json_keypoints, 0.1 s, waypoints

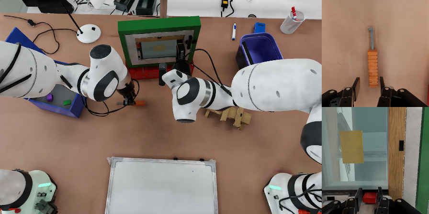R 576 -73 232, 100 5 -1, 1 0 100, 32. L 389 130 71, -1 -18 -98, 100 0 -1, 38. Camera 0 2 927, 38 0 -93, 1 -100 1
{"right": {"points": [456.5, -79.8, 232.8, 576.0, -73.3, 205.4, 576.6, -73.2, 257.8]}, "left": {"points": [391.0, 151.6, 188.8, 418.4, 129.9, 70.4, 360.2, 130.1, 71.2]}}

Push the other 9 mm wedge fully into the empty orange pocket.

{"right": {"points": [449.6, -80.6, 234.0, 569.3, -74.6, 207.0, 569.6, -75.0, 259.7]}, "left": {"points": [392.8, 147.3, 156.0, 422.3, 126.7, 37.9, 364.4, 126.0, 37.8]}}
